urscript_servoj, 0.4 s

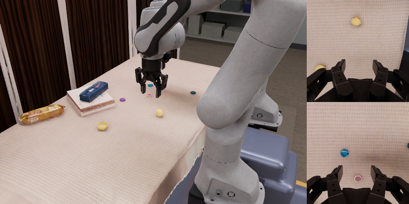R joints -1 5 -3 -138 0 143 42, 493 -280 136, 1 -1 -100, -100 0 -1, 56. L joints -11 -18 -18 -156 -8 139 26, 347 68 178, 2 0 -100, -100 5 -2, 58. Camera -123 952 715, 40 -77 -50, -89 -46 1
servoj([-0.0092, 0.0855, -0.0519, -2.4151, -0.0039, 2.5038, 0.7275]) # right
rq_move(87) # right
servoj([-0.1871, -0.3172, -0.3228, -2.7218, -0.1396, 2.4323, 0.4527]) # left
rq_move(81) # left

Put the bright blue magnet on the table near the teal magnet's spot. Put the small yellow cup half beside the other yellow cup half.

servoj([-0.0306, 0.3465, -0.0447, -2.2591, 0.0208, 2.5995, 0.6857]) # right
servoj([-0.1942, -0.0504, -0.4319, -2.6071, -0.0398, 2.5588, 0.2731]) # left
